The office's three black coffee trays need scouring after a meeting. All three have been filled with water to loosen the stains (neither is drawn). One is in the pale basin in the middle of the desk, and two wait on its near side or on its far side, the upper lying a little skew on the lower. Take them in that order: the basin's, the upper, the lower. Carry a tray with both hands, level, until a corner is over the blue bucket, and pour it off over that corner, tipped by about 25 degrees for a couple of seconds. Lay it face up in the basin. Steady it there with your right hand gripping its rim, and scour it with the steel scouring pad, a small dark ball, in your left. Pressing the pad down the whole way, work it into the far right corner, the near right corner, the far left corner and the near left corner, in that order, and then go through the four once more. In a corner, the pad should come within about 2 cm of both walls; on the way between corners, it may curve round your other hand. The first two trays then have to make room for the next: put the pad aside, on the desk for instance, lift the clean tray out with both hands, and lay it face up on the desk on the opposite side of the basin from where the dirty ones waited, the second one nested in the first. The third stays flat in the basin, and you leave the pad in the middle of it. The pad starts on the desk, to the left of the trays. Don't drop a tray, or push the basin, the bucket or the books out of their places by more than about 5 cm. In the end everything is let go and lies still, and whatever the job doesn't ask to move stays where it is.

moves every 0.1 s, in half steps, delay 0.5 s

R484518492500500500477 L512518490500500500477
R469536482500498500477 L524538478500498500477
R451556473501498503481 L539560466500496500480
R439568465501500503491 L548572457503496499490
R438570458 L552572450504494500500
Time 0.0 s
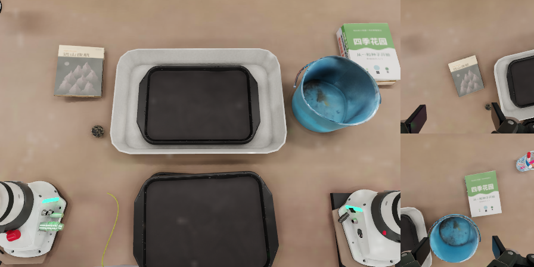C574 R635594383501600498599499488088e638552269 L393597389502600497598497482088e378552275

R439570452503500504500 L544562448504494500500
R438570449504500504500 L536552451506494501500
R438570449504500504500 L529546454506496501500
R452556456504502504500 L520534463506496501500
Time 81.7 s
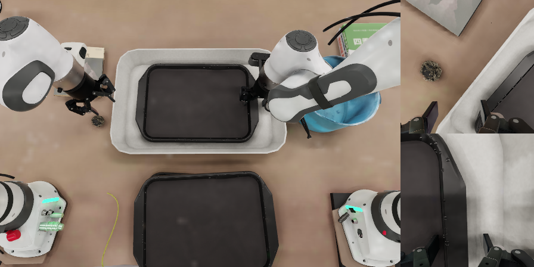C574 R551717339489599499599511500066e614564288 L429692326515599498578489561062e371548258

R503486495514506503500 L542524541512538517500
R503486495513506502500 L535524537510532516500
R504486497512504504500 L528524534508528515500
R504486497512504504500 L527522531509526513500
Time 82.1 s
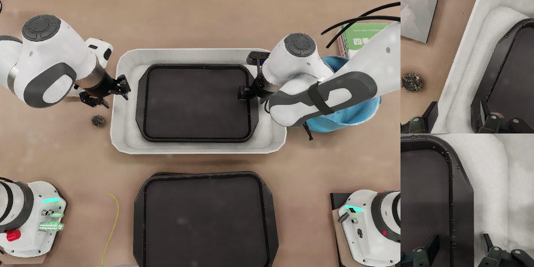C574 R549716341489599506599511502066e612564285 L439692330509600504592490537062e380548261

R504488496510504503500 L524522528507524512500
R503488495507504504500 L515522523505516512500
R503488495507504504500 L510526521504514511500
R503488495507504504500 L510528521504512511500
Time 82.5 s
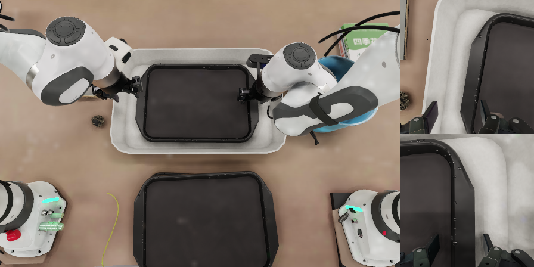C574 R549715341490599513599510502066e609563282 L446692334506599509598493518062e386549263

R503488495508504502500 L511532519505512509500
R501490494508504502500 L513534520505514509500
R500492496508502502500 L509532518504512511500
R499494497 L505528516502508510500
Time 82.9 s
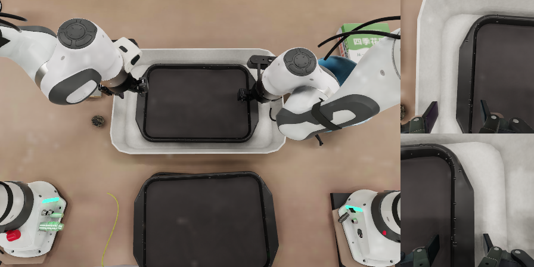C574 R549715341490598517599510502066e608562280 L449692336505599512599494509062e389550264

L504524515502506510500
L502520514501504507500
L501520512501504507500
L499520511501502507500
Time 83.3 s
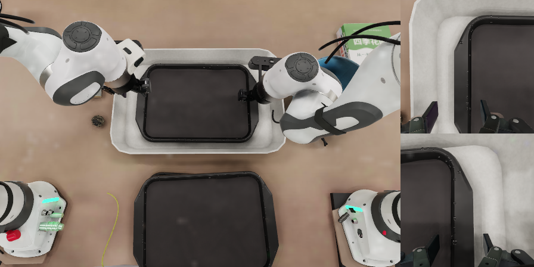C574 R550714341490597521599510502066e606562278 L451694337505599514600495504062e392550265

L499518511501502507500
L500514509
L499508506
hold
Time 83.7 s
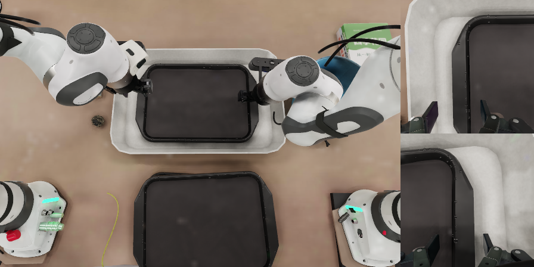C574 R549713340489597523599511501066e605562276 L452695338504599514600496501062e394551266

L497496501
L496494498
L497494496
L498494495
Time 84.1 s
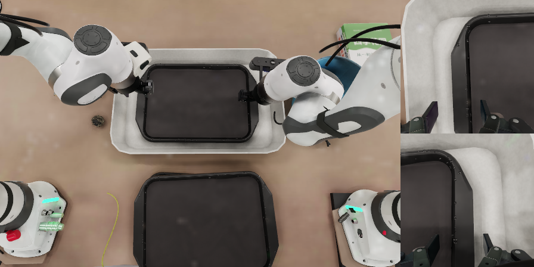C574 R550713340489597523599511501066e605562276 L452697339501599515600499499062e396552267

L498494495
L498496495
L498496495
L496496494
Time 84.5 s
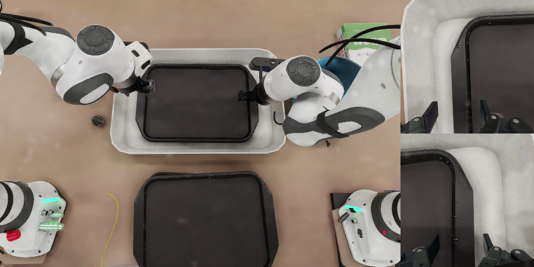C574 R550713340489597523599511501066e605561276 L452698340501599515600499500062e398553267

L496496494
L496498494
L495500493
L495500493
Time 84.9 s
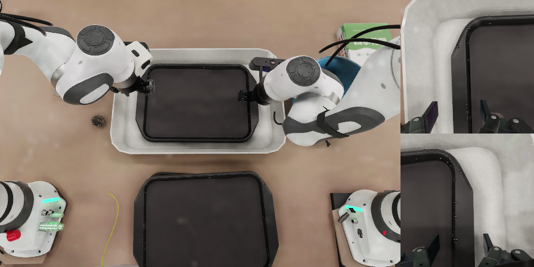C574 R550713340489597523599511501066e605561276 L452698340501599515600499500062e398553267

L496500496
L497500496
hold
hold
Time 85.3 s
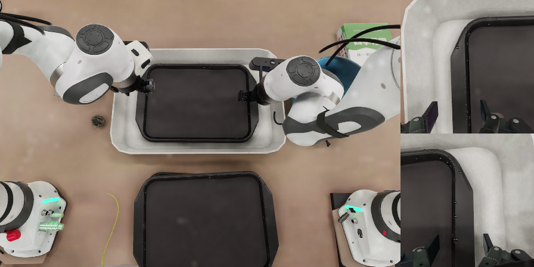C574 R550713340489597523599511501066e605561276 L453697340501599515600499500062e397552267

hold
hold
L500524504
L501546507
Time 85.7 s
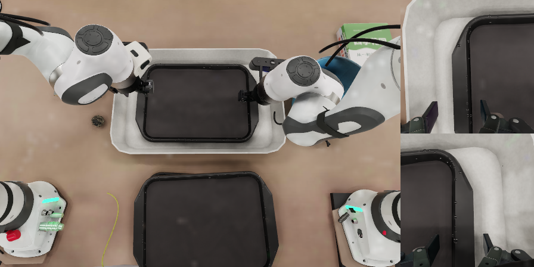C574 R550713340489597523599511501066e605561276 L452697339501599515600499500062e397552267

L502566510
R501502498 L506576514
L510576516
R501502498500502500500 L512564517
L513554518
L514544521
L516538521
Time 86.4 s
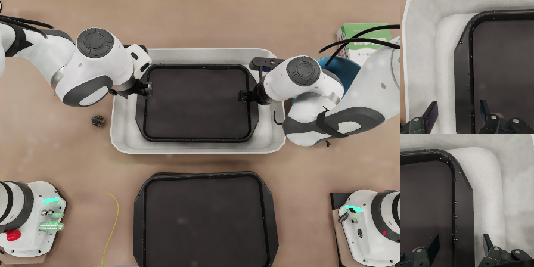C574 R550713340489597523599511501066e605561276 L451701338500599514600500501062e399553268

R498502499 L516534521
R499506502 L516534521
R499510502 L517536520
R499512502 L515536519
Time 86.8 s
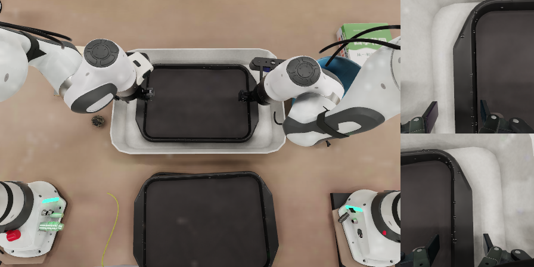C574 R550713340489597523599511501066e605561276 L450708338499599514600501501062e404556271

R499512502 L515530519
R499512502 L515526519
R499510502500500500495 L515520519
R499510502500500500495 L515518519
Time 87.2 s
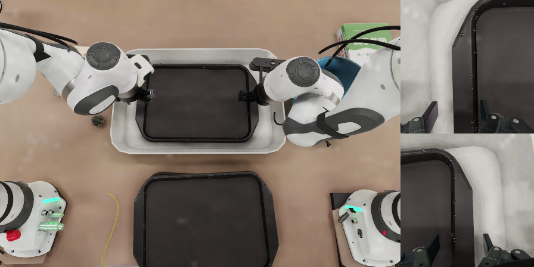C574 R550713340489597523599511501066e605561276 L450711338499599514600501501062e407557272

R498508504500500500493 L515518519500502496495
R498506504 L515518519500502496495
R496504503500500500495 L512518517501502498493
R496502504 L507514512
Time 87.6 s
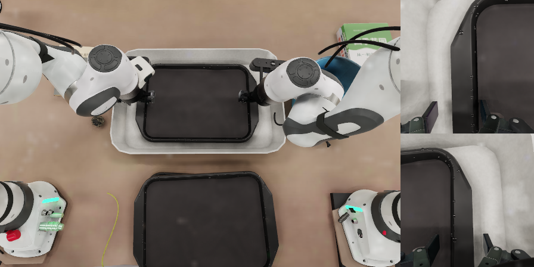C574 R550714340489597523599511500065e605562276 L450713338499599514600501501062e408559274

R496500504500500500495 L506510505500502500495
R496500504 L504504500
R498500504500500500460 L501498498501500498460
R499502502498500499460 L498494499501500498460
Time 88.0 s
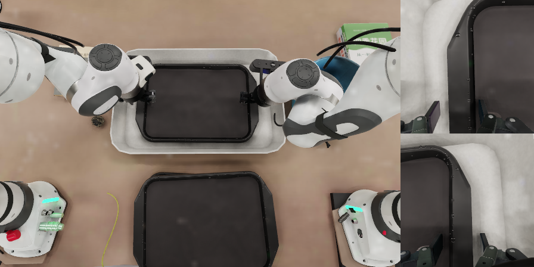C574 R550715340489597523599511500057e604562276 L451714339500599514600499501057e409559275

R500502500498500499460 L496494498500500500460
R500502500498500499462 L496496496500500500460
R498500499500500500466 L496496494500498500460
R498500499500500500466 L496496494500498500460
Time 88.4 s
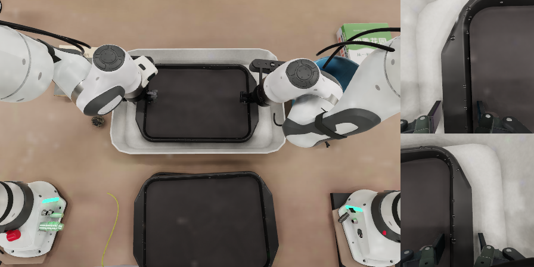C574 R550715340489597523599511500049e604562276 L452716341501599514600499500051e411561276

R498500499500500500466 L496496494
L496496494
L496496494
L496496494
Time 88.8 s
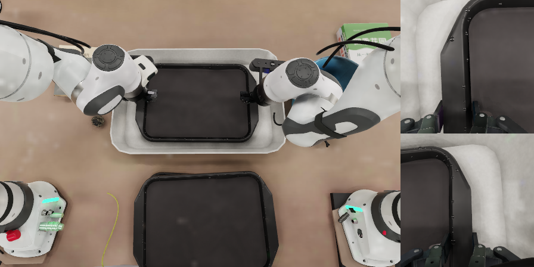C574 R550715341489597523599511500034e604563277 L452716341501599514600499499040e411561276

L498496495
L499496497
L501496498
L502496501
L502496501
L502496501
L502496501
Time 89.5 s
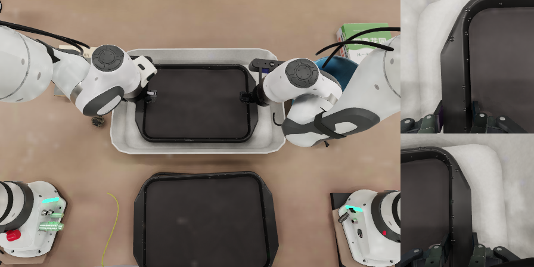C574 R549715340489597523599511501034e604563277 L452716341501599514600499500040e411561276

L502498501
hold
hold
hold
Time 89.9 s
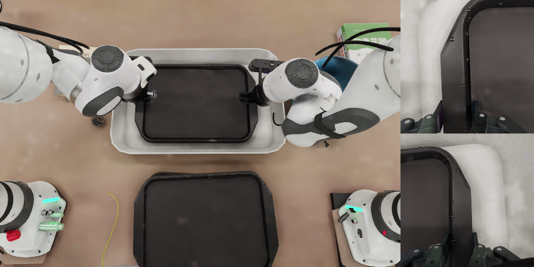C574 R549715340489597523599512501034e604563277 L452716340501599514600499501040e411561276

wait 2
R503496499 L502494501
R500490500 L500490500
R499482497 L498482499
R499472497 L498474499
R499458497 L497464496
R500446496 L498454495
R501434494 L501444494
R503424490 L503438490
R503416490 L503430490
R503408490 L504422491
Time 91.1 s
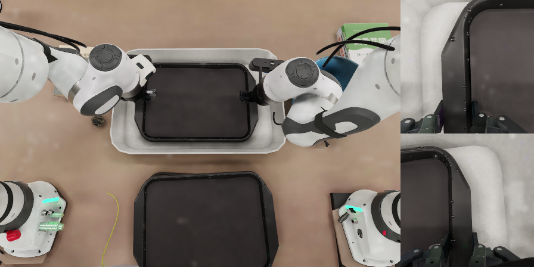C574 R549714341489596524599512500034e604563277 L452714341501599515600498501040e410560275

R503404504 L504420506
R505402518 L504418520
R505418545 L504432546
R502434568 L503448571496504503490
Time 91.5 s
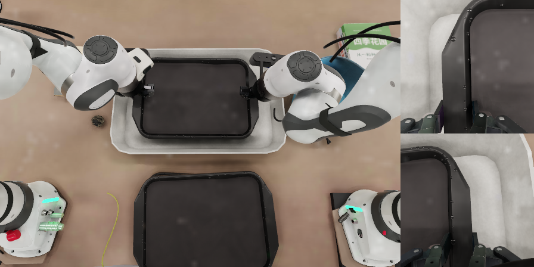C574 R549708342489596524599511499034e608559274 L451706342501599516600498502039e405556272

R499454560 L501472565497506505490
R499474569 L500492576496506504490
R498486577 L499508582495506506490
R499496575 L499518580495504506490
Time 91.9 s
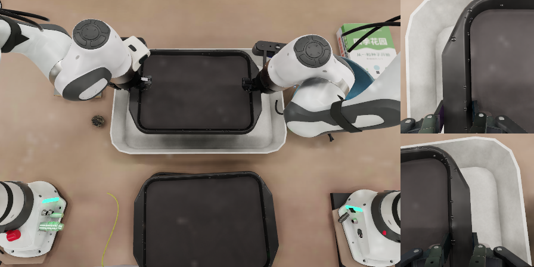C574 R549697344489597524599511499034e615555269 L451695343502599515600497502039e397552268

R498500586 L499524589494504508490
R499502593497496496490 L499526596494504508490
R499500591497496496490 L499526596492504507490
R499500597497496496490 L499526600492504507490
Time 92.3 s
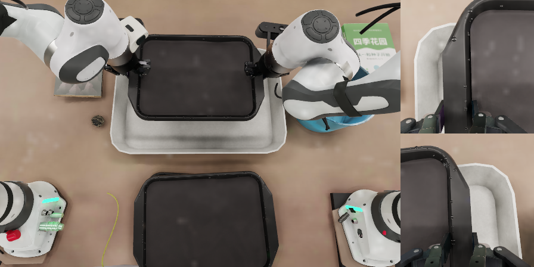C574 R550690353489596524599512499034e617555269 L452688353504599517600496502038e395552268

R499502597496496498490 L500528603492504507490
R499502600495494497490 L501530606492504507490
R499504573495494497490 L501532579492506507490
R499502575496494496490 L501532579491506505490
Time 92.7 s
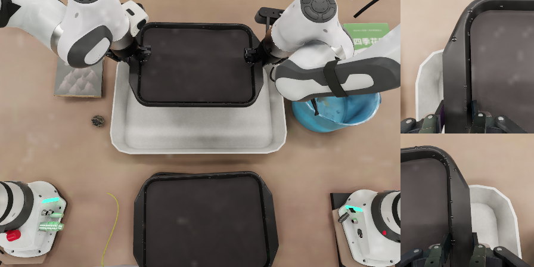C574 R550690363488596525599512499034e615557274 L452687363504598517600496502038e398554272

R499502580497494496490 L501534583491506505490
R498500590496494498490 L499532596491506505490
R497500574496494498490 L501532579491506505490
R499500578496494498490 L501532583491506505490
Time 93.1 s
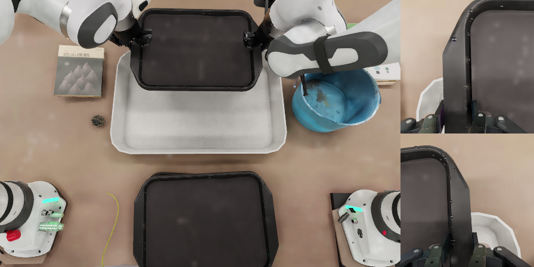C574 R549689377488596525599512499034e612561281 L452686376503598518600497503038e403558278

R499502582496494498490 L501534588491506505490
R498500590496494498490 L500534594491506505490
R498500599496494498490 L500534603491506505490
R498500604496494498490 L500538607491506505490
